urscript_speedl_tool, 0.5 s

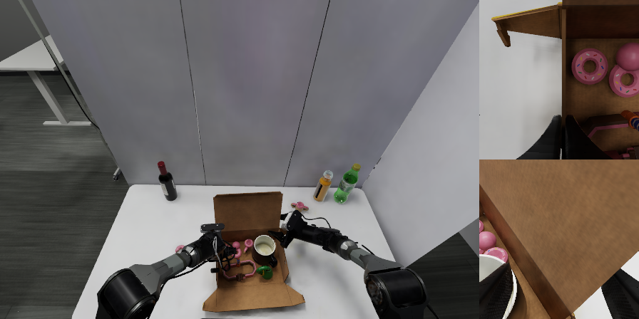R 146 805 449, -71 49 51, 53 -11 84, 67. L -80 853 352, -3 97 26, 100 1 7, 3. Camera 945, 1 71 71, 100 -1 0

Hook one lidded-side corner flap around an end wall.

speedl(in_tool([-0.003, 0.055, 0.001, 0.00, 0.00, 0.00]), a=5) # right
rq_move(85) # right
speedl(in_tool([0.000, 0.000, 0.000, -0.01, 0.00, 0.00]), a=5) # left
rq_move(255) # left
